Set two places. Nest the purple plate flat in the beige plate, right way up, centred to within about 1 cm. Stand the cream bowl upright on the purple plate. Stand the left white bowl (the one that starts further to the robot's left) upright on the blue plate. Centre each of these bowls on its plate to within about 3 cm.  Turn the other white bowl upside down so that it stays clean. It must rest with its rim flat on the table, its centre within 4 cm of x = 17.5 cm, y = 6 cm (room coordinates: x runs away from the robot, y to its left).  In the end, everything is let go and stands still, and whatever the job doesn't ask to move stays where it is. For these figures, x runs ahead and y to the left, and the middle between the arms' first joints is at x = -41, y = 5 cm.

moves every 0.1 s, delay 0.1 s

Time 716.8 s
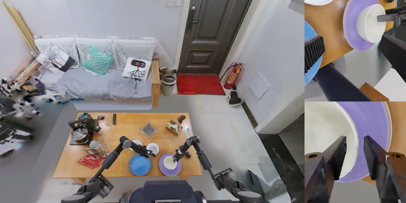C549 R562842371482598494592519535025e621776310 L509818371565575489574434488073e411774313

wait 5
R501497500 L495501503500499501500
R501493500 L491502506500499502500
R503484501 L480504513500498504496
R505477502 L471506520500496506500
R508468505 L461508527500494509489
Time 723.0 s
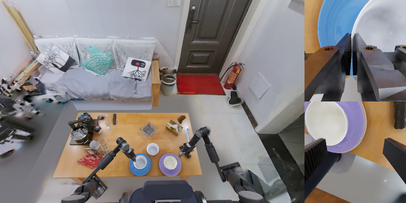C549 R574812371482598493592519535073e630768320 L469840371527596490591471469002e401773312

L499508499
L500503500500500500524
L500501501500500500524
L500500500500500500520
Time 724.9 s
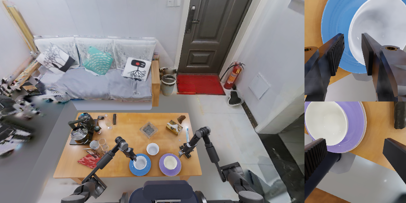C549 R574812371482598493592519535073e630768320 L469835372528596491590471468024e400772313

L524484520514507497500
L538492523519510495500
L548497527523512494500
L551501522525514494505e514516479
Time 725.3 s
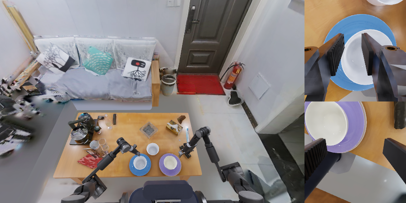C549 R574812371482598493592519535073e630768320 L479828382532594511584477452024e401773312

L552501518525514494505e513518475
L551502508526514493500
L547502502527515493500
L543505489527515494500
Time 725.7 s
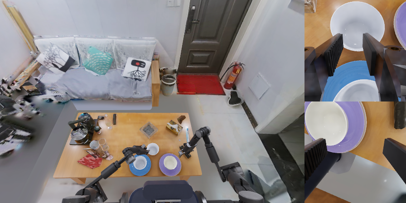C549 R574812371482598493592519535073e630768320 L501826391546579540570495429028e405780301

L539505484528515494500
L532508480523513495500
L524508483519510496500e502511462
L517506488512507497500e505507474
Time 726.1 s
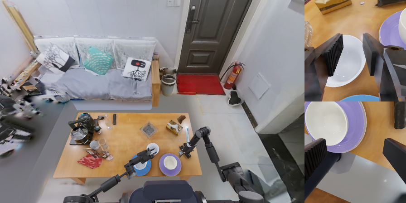C549 R574812371482598493592519535073e630768320 L517826387561556556555521419028e403786285

L510506492506504498500
L504502497503502499500
hold
hold
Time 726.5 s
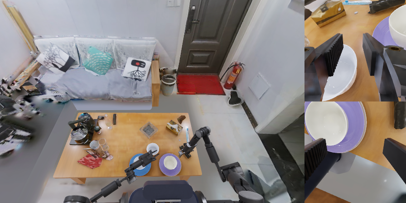C549 R574812371482598493592519535073e630768320 L521827385566549557550528418028e404788279

hold
L500505501
L500509502
L499518505
L499525507
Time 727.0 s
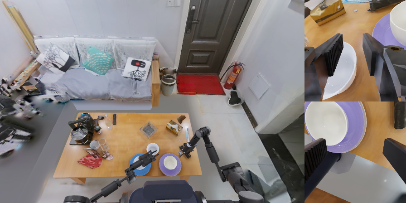C549 R574812371482598493592519535073e630768320 L521830385566549557550528418028e404788279

L499525508
L500520507
L500513505
L500509503
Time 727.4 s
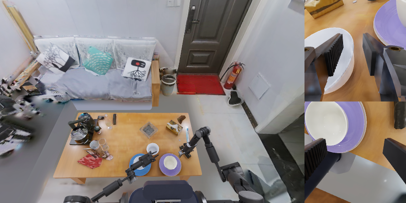C549 R574812371482598493592519535073e630768320 L521840387566549557550528418028e406788280

L500504502500500500472
L500501501500500500472
L500499501500500500483
L500500500500500500495
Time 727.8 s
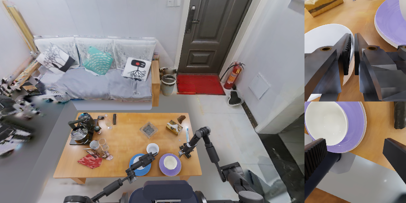C549 R574812371482598493592519535073e630768320 L521841388566549557550527418005e407788281

L500499500500500500495e503501497
L500500500500500500495
hold
hold
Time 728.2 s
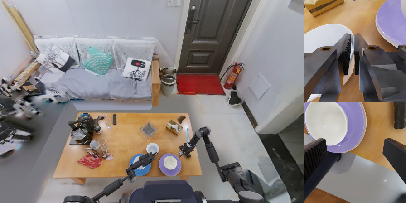C549 R574812371482598493592519535073e630768320 L520841388566549557550527418005e408788281

hold
hold
L500497500
L500494500
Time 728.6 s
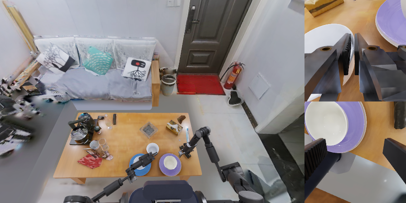C549 R574812371482598493592519535073e630768320 L520841388566549557550528418005e408788280

L500486503496497496495
L500478506493494493495
L500469512488490487495
L500464517482487482495
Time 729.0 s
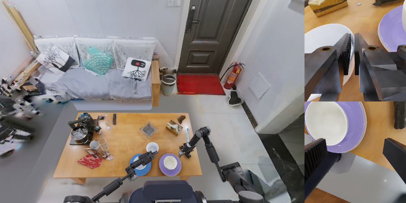C549 R574812371482598493592519535073e630768320 L520835390566549557558516420005e408788280

L497465522478484478495
L494467526475481475495
L492475528473481474495
L491481529473481473495
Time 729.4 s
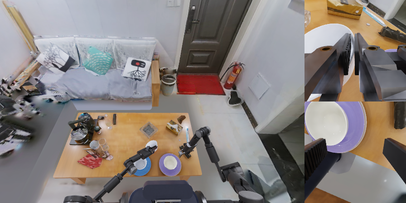C549 R574812371482598493592519535073e630768320 L518822398568546557573468440005e413788281

L487487529473481473495
L486492527473482473495
L485496526473482473495
L484499525473482473495
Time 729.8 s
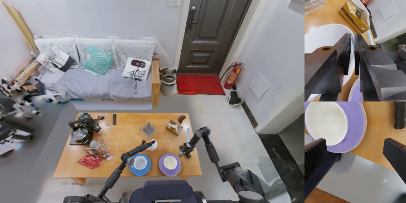C549 R574812371482598493592519535073e630768320 L512818410570542558561423482005e420788284

L484503522472483473495e504496511
L484506521472483473495e500496513
L484510519472484474495
L485513516472485473495
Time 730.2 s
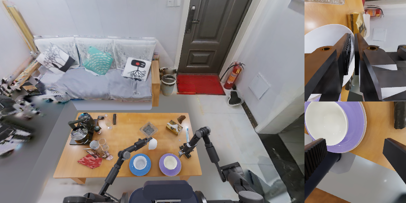C549 R574812371482598493592519535073e630768320 L505821418571537560522408531005e423786287

L488516513472485473495
L489521511471484473495
L494524508472485473495e499496510
L496526505473486473495e494496512
